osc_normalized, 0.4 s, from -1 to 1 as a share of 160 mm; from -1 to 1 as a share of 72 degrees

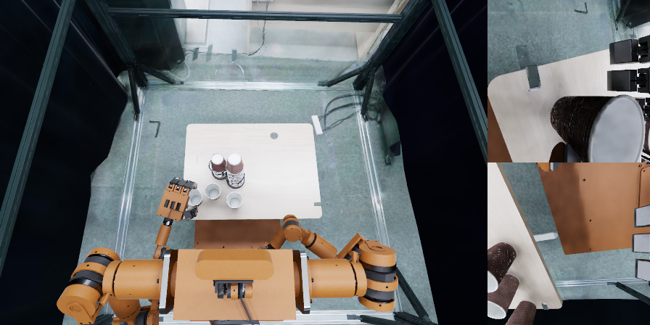R 73 -105 123, 71 10 -70, 20 -98 7, 104, tips -128 -35 145, -210 -152 119, -188 -184 116, -163 -211 102. L 313 241 119, -5 -14 -99, 86 49 -11, 68, tips -131 53 134, -167 137 126, -135 158 128, -108 182 117. Camera 78 -10 1463, 32 -1 -95, 0 -100 2

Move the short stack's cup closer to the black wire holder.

[0.000, 0.000, 0.000, 0.000, 0.000, 0.000, -0.81, 0.000, 0.000, 0.000, 0.000, 0.000, 0.000, 0.000, 0.000, 0.000, 0.000, 0.000, 0.000, 0.136, 0.028, 0.007, -0.001, -0.003, -0.001, -0.10, 0.000, 0.000, 0.000, 0.000, 0.000, 0.000, 0.000, 0.000, 0.000, 0.000, 0.000, 0.000]
